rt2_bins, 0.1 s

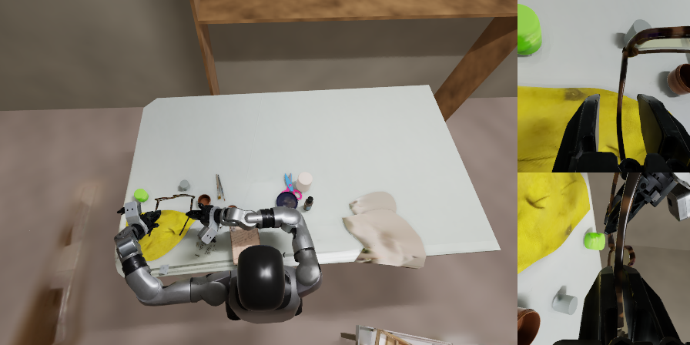R 228 247 146, 18 93 -31, 8 30 95, 5. L 255 384 100, 76 -21 -62, -1 -95 31, 27. Camera -90 7 1048, 47 0 -88, -2 -100 -1

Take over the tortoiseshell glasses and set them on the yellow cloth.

0 128 128 128 128 128 128 255 129 128 129 128 128 128 174
